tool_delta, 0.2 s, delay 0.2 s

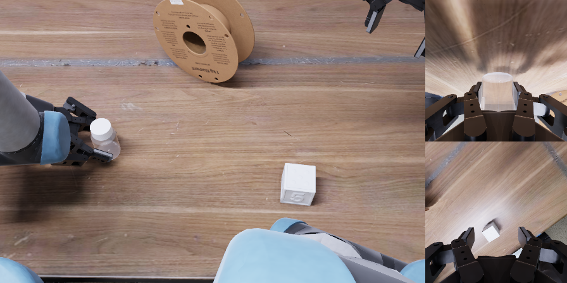R 244 412 451, -2 100 2, 76 2 -64, 62. L -201 688 462, 82 57 0, 0 0 100, 42. Camera 722, 0 83 56, 100 0 0

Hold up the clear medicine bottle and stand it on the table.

R500500500500500500501 L472500524495500497460
